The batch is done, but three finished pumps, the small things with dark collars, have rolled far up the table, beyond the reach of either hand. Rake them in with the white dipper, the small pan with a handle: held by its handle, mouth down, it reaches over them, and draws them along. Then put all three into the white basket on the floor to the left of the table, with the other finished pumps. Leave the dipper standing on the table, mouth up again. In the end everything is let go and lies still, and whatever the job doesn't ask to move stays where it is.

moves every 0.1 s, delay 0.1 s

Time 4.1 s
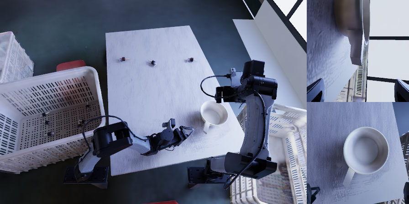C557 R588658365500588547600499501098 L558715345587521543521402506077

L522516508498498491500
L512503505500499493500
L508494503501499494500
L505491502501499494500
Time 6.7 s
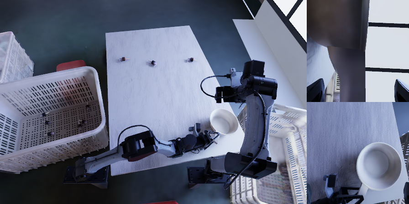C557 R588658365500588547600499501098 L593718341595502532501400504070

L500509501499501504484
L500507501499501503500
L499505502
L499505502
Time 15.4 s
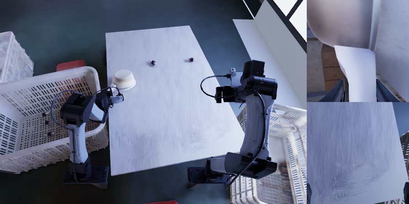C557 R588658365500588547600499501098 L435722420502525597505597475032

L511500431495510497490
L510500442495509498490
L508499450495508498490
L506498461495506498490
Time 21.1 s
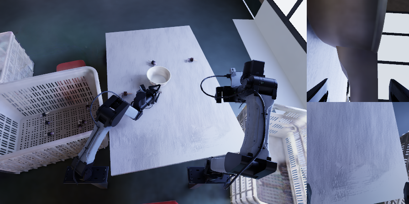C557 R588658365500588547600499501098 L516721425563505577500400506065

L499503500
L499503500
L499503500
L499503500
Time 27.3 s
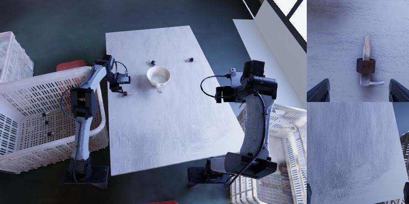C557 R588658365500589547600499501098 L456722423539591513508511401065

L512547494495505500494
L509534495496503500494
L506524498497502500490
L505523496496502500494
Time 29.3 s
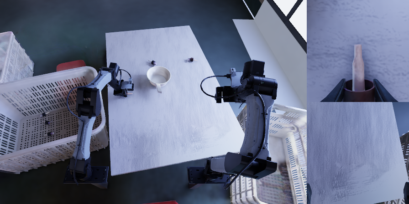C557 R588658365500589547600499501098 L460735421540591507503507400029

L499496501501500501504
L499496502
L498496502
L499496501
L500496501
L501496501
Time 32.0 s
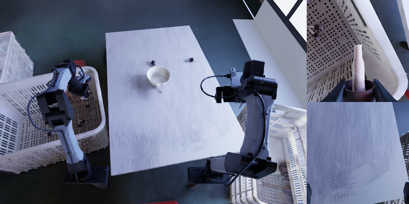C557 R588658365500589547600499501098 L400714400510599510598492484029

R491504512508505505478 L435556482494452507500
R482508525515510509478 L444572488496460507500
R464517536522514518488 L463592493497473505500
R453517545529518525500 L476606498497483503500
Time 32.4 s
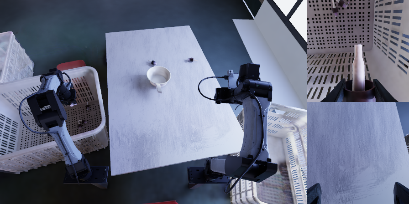C557 R584663367498587550600504497077 L381725393501600507595497531029

R446518551532520533500 L487612500498491502500
R444515555533521540500 L492611501499495502500
R443511558532520546500 L494608501500497503500
R441506558531519550500 L494606500500497503500
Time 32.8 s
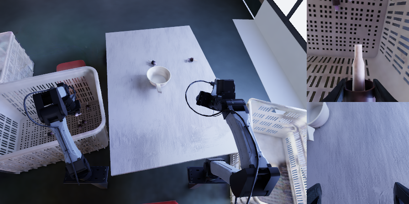C557 R567680375485574566593532485077 L378755393501600504592498539029

R440501556529516554500 L495607497500498503500
R439497555528514557500 L497607494499498502500
R441498553524511560500 L497605495499498502500
R440497549522508562500 L496603497500498503500
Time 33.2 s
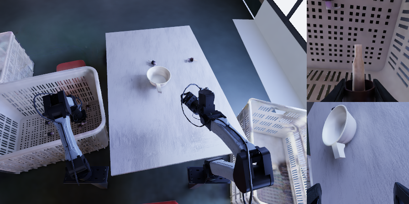C557 R546697389467551580562575478077 L378789392501600503592498540029

R442501546520506560500 L497600494500498503500
R441507543517503558500 L499598490498498502500
R450516538514501546500 L501585486497498501500
R461521533512501534500 L502572483497499501500
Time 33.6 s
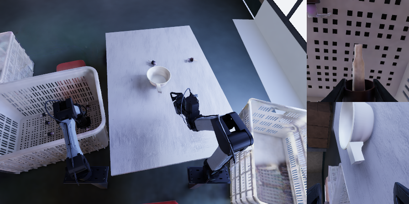C557 R533710399457534583528593477077 L377813394500600505592498540029

R474506529513501523500 L503556481496499501500
R483488525514501515500 L503548482496499501500
R490476518514500510500 L503537481496499501523
R493480510510500506500 L505529476495499500523
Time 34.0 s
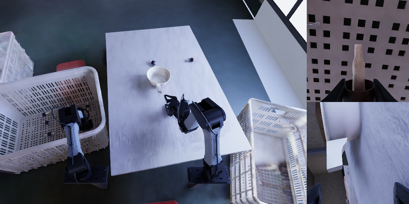C557 R525723406452524584509597478077 L376826396499600507592498540033

R496485505507500504500 L507524472493499500515
R496489504505500503500 L507523472494499500500
R496491503504500502500 L507523472494499500500
R496493503504500502500 L507523472494499500500
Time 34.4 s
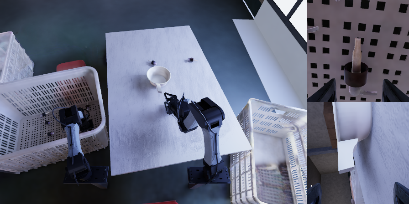C557 R524720407452519586506598482077 L376827397499600507592498540051

R497494502503500501500 L507521474494499499500
R499496502 L506516479495499499500
R500498501 L502507490
hold
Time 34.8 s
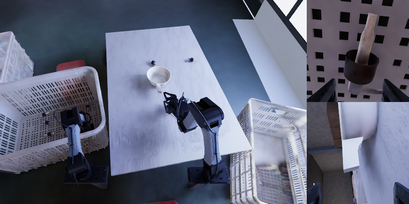C557 R523719407451516586505599484077 L379833390500600502592500540051

L497496504
L498497504
L498497504
L498497504
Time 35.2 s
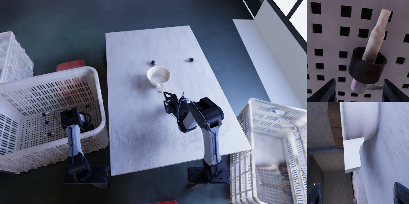C557 R523718408451516586505599485077 L379833389499600501591500541051

L498497504
L498497504
L499497504
L499497504
L499497504
L499497504
L499497504
L499497504
L499497504
L499497503
L499497503
L499497503
L499497503
L499498503
L500499502
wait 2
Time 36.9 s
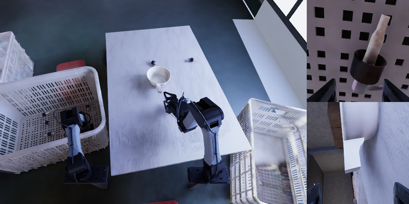C557 R523718408451516586505599485077 L378833390499600502591500541051

hold
R495500510501500501500
R490499521502500501500
R485501530503500501500
R484506530502500501500
R485511528501500501500
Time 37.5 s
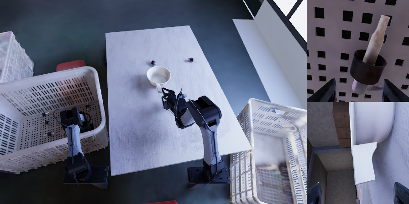C557 R519716416451510587503600490077 L378833390499600502591500541051

R485512527501500501500
R488511524501500501500
R489509520501500501500
R495508511500500500471
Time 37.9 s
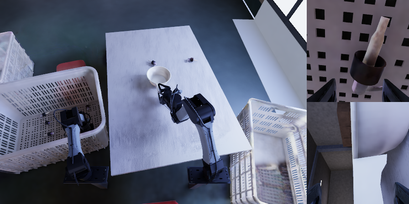C557 R514717425450506587501600494077 L378832390499600502591500541051

R498509505499500500471
R500509500498500499484
R500507500
R500504500
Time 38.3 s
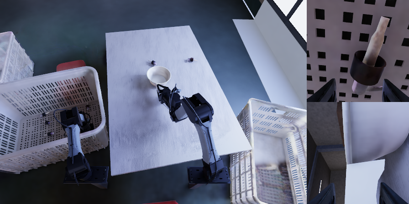C557 R513718426450507586502600493048 L378832390499600502591500541051

R500503500
R501502500500500500460
R501502500501500500460
R500500500501500500468
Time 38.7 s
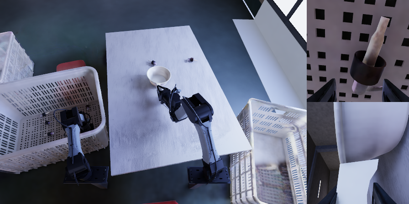C557 R513719426450507586502600493033 L378832390499600502591500541051

R500500501501500500468
R501500501500500500468
R501500500
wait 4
R501488500 L500486499
R500477500499500498490 L500472499
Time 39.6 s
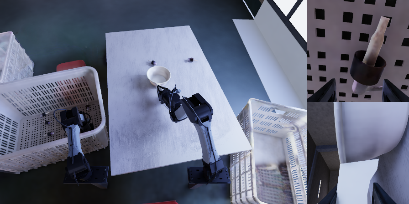C557 R513719426450507586502600493033 L378832390499600502591500541051

R501466501503500491490 L500452500500500500510
R501457502508501484490 L496437509502500501510
R502461505519501471490 L494421513503500502506
R503470508526502459490 L495414510503500501500
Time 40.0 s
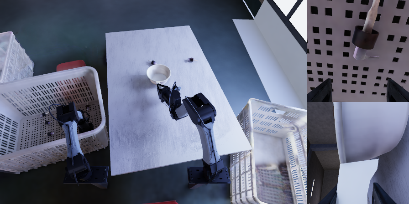C557 R513714427451510586511599495033 L379819387501600499591500541061

R502480511531502448490 L499412502
R502481515533503442490 L501413497499500500500
R500480517535502439490 L503415493497500499500
R500484518534503437490 L504415491496500499500
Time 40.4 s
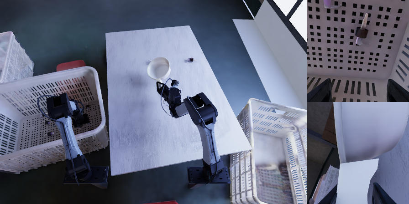C557 R514710430456509589560577522033 L377786391499600503591500541061

R500491517532503436490 L505415488495500498500
R500495517530504435490 L506415486495500498500
R500494518528504434490 L506416484494500498500
R500489519528504434490 L507416483493500497500
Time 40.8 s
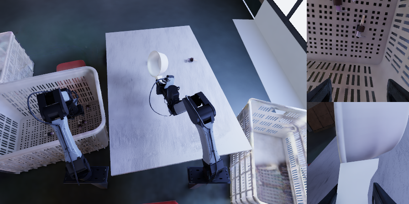C557 R514711436462508592591519536033 L377758392498600503591500541061

R500484520527503434490 L506415485494500497500
R500482520526503434490 L504412488495500498500
R500482521524504433490 L504416489496500498500
R501483522523505433490 L504422490496500499500
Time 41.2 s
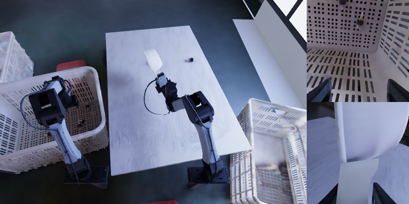C557 R514708441467507594585460533033 L377734392499600503591500541061

R501485523521505433490 L504442491497500499500
R501486524520505434490 L504458492498500499500
R501485524517505439490 L504478491497500499500
R501482525515505445490 L503489493
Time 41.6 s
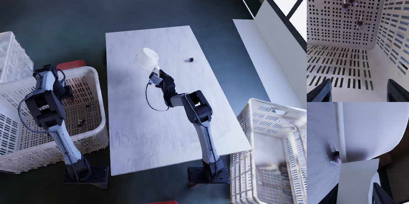C557 R514704448473506596543411517033 L377715393498600504591500541061

R502480521511504460490 L502494495
R502478517509504472490 L500496497
R502483510506503484490 L500496499
R501489505504502492490 L499496500
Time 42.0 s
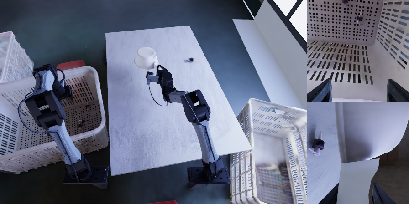C557 R514700455477505597502400505033 L377714391500600501591500541061

R502493503502501497490 L499496501
R502493502 L499496501
R501491502 L500496501
R500490502503501503490 L499497501
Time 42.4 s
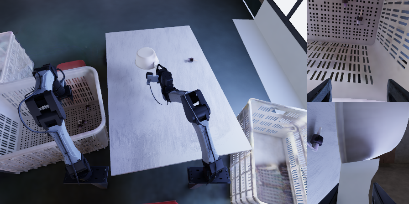C557 R514701455478506597497400506033 L377714391500600501591500541061

R500489502503501503490 L499497500
R501490502503501503490
R501492501502500502490
R500494501
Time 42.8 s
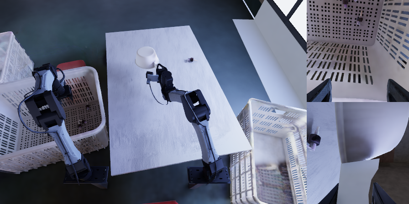C557 R514700455478505598497400505033 L377713391499600502591500541061

R499495500
R499495500
R499496500
R500497500
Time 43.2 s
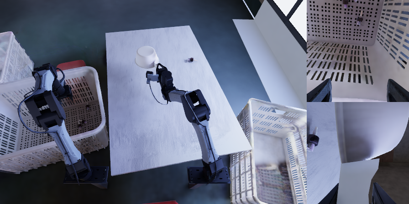C557 R514699455478504598498400504033 L377713391499600502591500541061

R500498500
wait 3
R506506512496502499490
R512513525493504497490
R521520542489506496490
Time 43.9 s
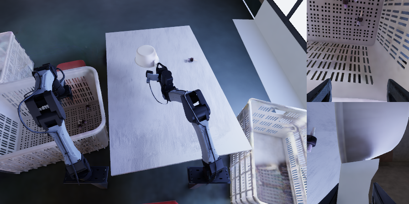C557 R514697457479503598499400503033 L377713391499600502591500541061

R530533551485508494490
R527547541482506493490
R520557528481504493490
R508566511482502494490
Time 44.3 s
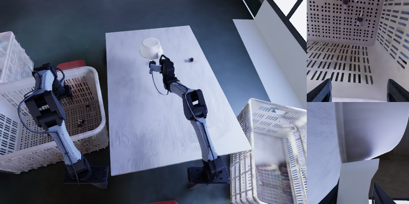C557 R521697473486506599499400506033 L377713391499600502591500541061

R501566503486501495490
R496561497489500498490
R495553495491500500490
R490537485492500507490
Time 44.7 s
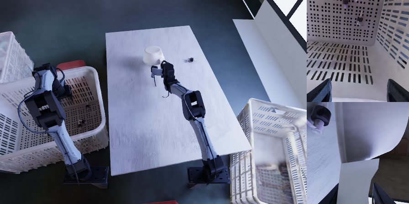C557 R524715475488518598496402518033 L377713391499600502591500541061

R486525476492500513490
R481516466493501515490
R478499462495501515490
R473496454494500511490
